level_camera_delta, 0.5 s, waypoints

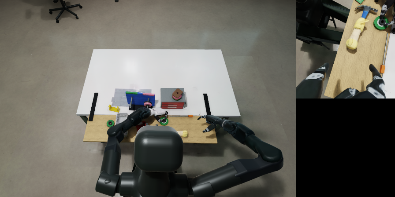R 338 1079 463, -48 87 -14, -26 2 97, 79, tips 8 75 177, 7 171 186, -5 90 119, -23 94 124, -42 95 121. L 102 1233 579, 25 91 -33, 76 2 65, 29, tips -14 110 164, -14 164 173, 1 110 113, 22 112 112, 38 116 113. Camera 1257, -1 85 53, 100 1 0

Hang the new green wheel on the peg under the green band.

R500500500500500500505t500500500l500500500 L504485504502500497471t500500500l500500500
